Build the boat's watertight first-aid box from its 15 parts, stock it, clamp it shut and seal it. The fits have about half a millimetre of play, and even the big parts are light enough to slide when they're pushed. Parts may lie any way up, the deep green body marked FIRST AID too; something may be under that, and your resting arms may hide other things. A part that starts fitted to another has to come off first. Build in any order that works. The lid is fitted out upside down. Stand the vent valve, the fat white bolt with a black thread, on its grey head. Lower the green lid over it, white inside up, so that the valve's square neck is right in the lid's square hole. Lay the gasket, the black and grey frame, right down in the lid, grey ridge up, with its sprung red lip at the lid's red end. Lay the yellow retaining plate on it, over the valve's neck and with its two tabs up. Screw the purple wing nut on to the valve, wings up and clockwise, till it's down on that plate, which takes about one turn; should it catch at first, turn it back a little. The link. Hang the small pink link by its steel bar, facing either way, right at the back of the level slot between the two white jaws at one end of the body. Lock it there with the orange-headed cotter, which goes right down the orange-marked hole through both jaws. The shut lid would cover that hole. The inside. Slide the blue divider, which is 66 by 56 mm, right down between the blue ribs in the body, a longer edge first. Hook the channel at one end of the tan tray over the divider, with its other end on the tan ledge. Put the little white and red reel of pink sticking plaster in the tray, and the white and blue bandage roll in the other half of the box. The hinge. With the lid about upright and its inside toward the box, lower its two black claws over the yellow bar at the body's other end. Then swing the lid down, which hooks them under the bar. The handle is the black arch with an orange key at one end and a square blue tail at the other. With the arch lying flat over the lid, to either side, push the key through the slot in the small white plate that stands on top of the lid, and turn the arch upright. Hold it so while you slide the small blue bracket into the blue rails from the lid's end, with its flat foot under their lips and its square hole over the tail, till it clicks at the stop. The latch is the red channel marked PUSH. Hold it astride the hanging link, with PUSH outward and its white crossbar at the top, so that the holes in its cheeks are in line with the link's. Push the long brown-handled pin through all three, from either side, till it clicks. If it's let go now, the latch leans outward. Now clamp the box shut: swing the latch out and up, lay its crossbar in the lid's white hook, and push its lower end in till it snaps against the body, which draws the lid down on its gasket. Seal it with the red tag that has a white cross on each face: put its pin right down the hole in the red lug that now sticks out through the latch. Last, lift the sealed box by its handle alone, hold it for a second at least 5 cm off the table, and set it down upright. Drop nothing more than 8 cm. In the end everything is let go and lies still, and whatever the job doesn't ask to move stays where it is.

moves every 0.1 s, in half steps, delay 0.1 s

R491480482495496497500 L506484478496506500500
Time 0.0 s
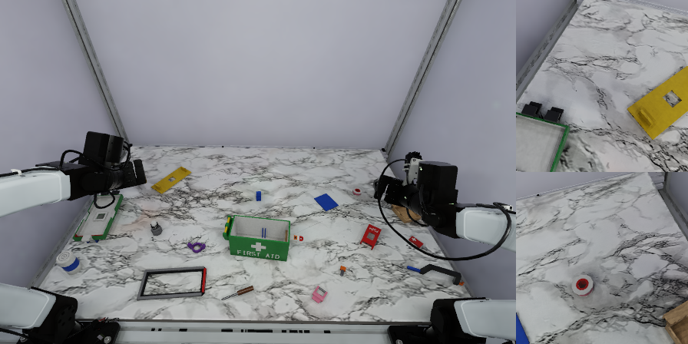C541 R603632385506549587598514486095 L404625387475561575594498533095

R483462465488490497500 L511470459493512501500
R474430439483484494500 L518444426487520498500
R465396425480478490500 L524418407487528498500
R460390412475474488500 L529406394483532498500
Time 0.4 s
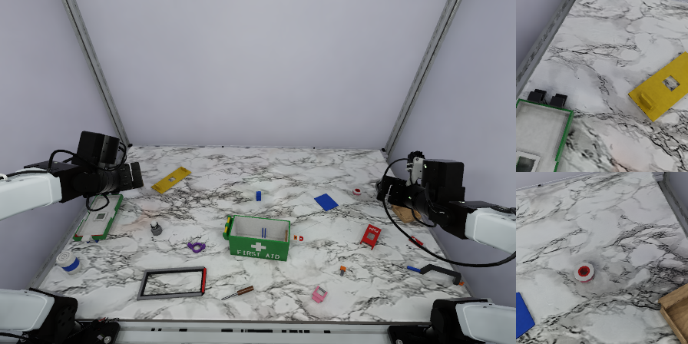C541 R602627379504552585598513487095 L405623381478564574596499529095

R457406400464472487500 L529406388479534499500
R462428391454472485500 L528420381473536500500
R465436383451472483500 L525432374468536502500
R467434380451472483500 L524436372467536504500
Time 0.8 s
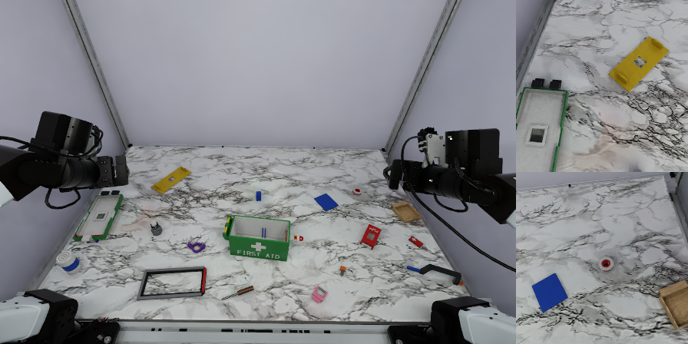C541 R596606368496559581600508498095 L409606367491568573599498514095

R468432378452472484500 L523434369468536502500
R471432380453474482500 L523436369470536503500
R473434381453476482500 L520438370468534502500
R484452395458482482500 L515448385472528502500
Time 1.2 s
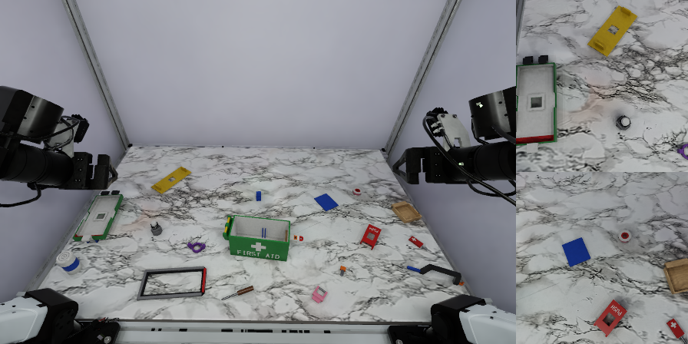C541 R588589353487570571599504513095 L414594351504575566600498496095

R496464407461488484500 L508460400474522503500
R511488432471496486500 L500484431480512504500
R515500454481500489500 L496500458483504503500
R516508472488502492500 L493506481490500502500
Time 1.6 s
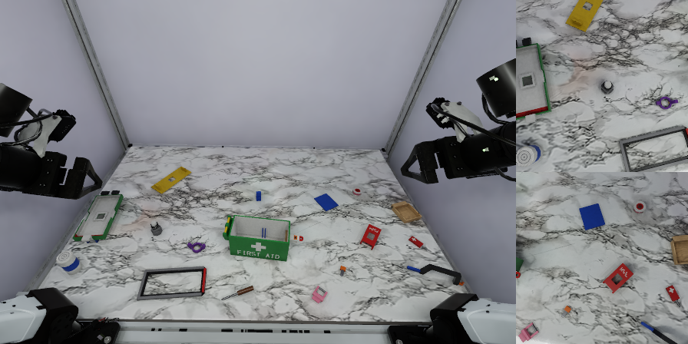C541 R585582343485580558598502522095 L416586338511580558599498483095

R512504484494502495500 L495498491
R509498491 L498494495
R507496495 L499492497
R506494496 L498492499
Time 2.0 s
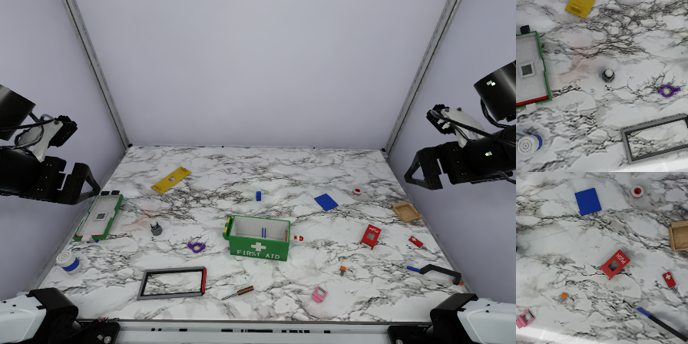C541 R586584340488583555598500522095 L416587336510583555599499483095

R504494497 L500492500
R503494499 L499496502
hold
hold
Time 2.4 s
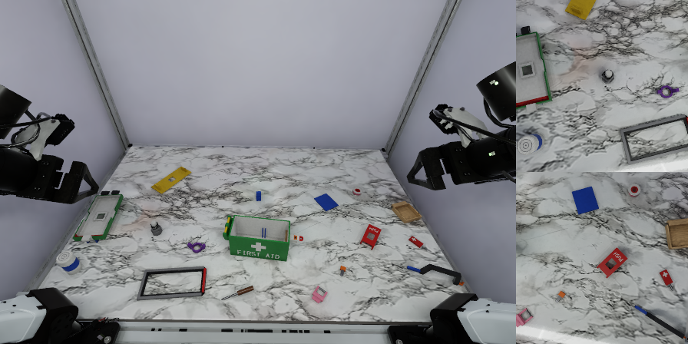C541 R587583340489583555598500521095 L416587336511582556599498483095

hold
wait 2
R479508499502490501500 L522502515503508499500
R461516494502480501500 L541508531505514498500
R437528492504470502500 L563512548511524496500
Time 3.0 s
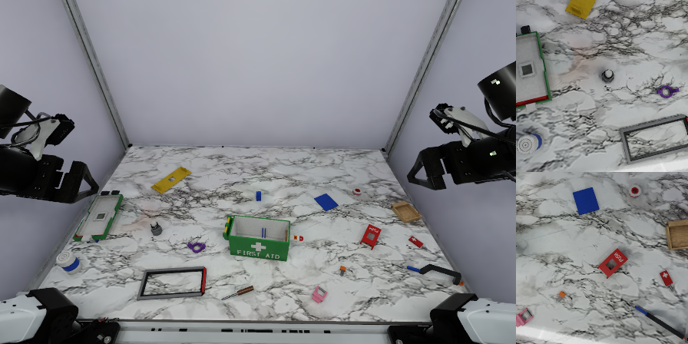C541 R586583339487583555597500523095 L416587336511582556599498483095

R425538495504466502500 L580518560514530494500
R432534498505470504500 L576518559514528494500
R431528500506470505500 L579512562517530493500
R428528501507470508500 L582510564520532492500
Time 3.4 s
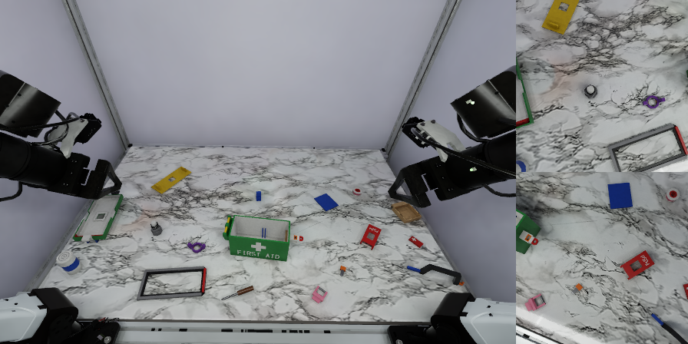C541 R576588337478583551591499541095 L425589343518580557596497473095

R426528498507468508500 L582512561520532492500
R421530498507466508500 L585512563520534492500
R419528497507464508500 L590508563522536491500
R420528495505464507500 L586508561520534490500
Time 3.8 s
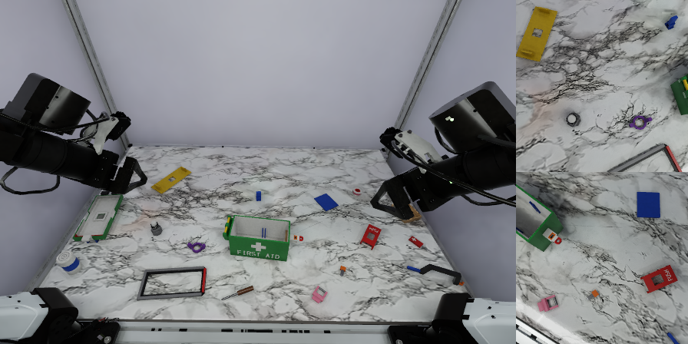C541 R567593335470582549585499553095 L434592352527577558592497461095

R417528493505460507500 L588510562520534490500
R412530493505458507500 L588508562522536491500
R417532493505460507500 L578506555520532490500
R419532492505460507500 L567504545520528492500
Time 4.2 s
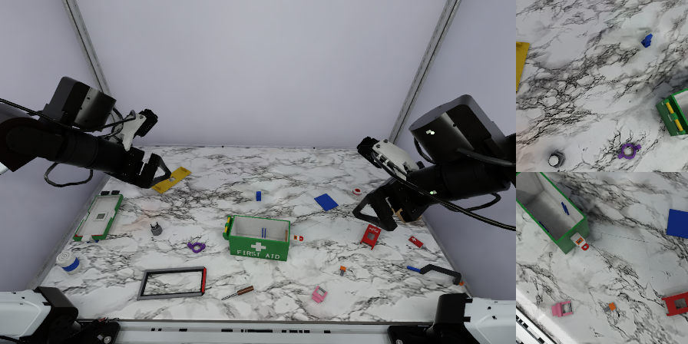C541 R557596334460580545574499567095 L445595361537572558586496449095

R426528493505464507500 L555500533517524493500
R430524493504466506500 L547498527514520494500
R437520492504470506500 L539502521512518494500
R450518494502476505500 L531506515509514495500
